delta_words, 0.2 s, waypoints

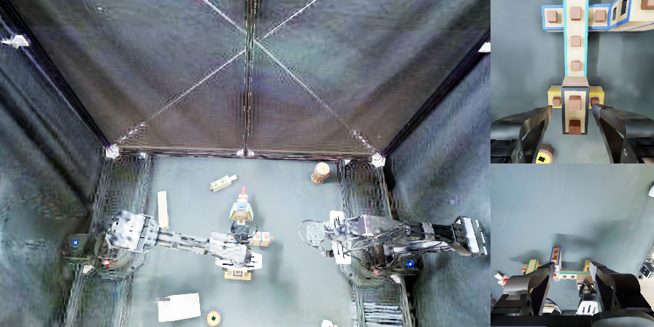R 267 982 211, -29 96 0, -2 0 -100, 47. L -7 1151 167, -4 100 1, 100 4 -6, 47. Camera 1246, 2 90 44, 100 -2 0

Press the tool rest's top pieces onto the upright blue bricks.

R open 1 L right 2 up 39 away 3 tipright 1 open 1
